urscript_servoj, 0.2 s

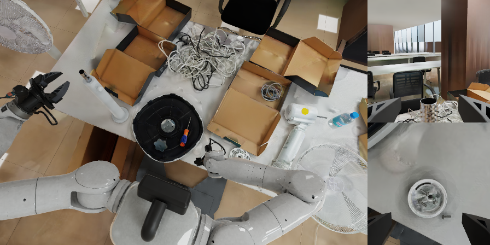R joints -1 -45 -39 -128 130 18 -55, 258 -107 86, 16 8 -98, 47 -88 0, 63. L joints -134 -42 177 -94 -127 -33 -77, 280 521 505, 89 -46 7, -46 -89 0, 60. Camera 100 -35 1120, 29 12 -95, 37 -93 0
servoj([-0.0177, -0.7898, -0.6882, -2.2305, 2.2617, 0.3091, -0.9532]) # right
rq_move(76) # right
servoj([-2.3449, -0.7336, 3.0871, -1.6392, -2.2134, -0.5754, -1.3385]) # left
rq_move(86) # left

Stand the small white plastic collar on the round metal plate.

servoj([-0.0450, -0.8127, -0.6908, -2.1924, 2.2424, 0.3000, -0.9326]) # right
rq_move(79) # right
rq_move(85) # left
